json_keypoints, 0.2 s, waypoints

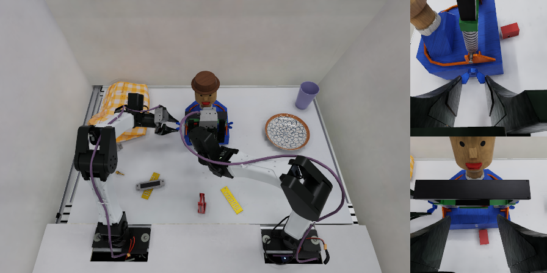R 370 0 187, 97 3 -23, 3 -100 -1, 75. L 437 131 99, 11 -95 -29, -96 -3 -28, 39. Camera -139 -17 935, 53 2 -85, 1 -100 -2
{"right": {"points": [253.2, -4.3, 215.3, 368.3, 47.2, 187.7, 371.3, -47.8, 186.7]}, "left": {"points": [423.0, 244.5, 134.4, 408.6, 129.7, 91.1, 464.9, 131.4, 107.4]}}

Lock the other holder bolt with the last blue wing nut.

{"right": {"points": [253.2, -4.2, 215.3, 368.3, 47.9, 187.7, 371.4, -48.3, 186.8]}, "left": {"points": [422.8, 243.7, 139.7, 426.4, 129.1, 102.8, 445.6, 129.6, 108.6]}}
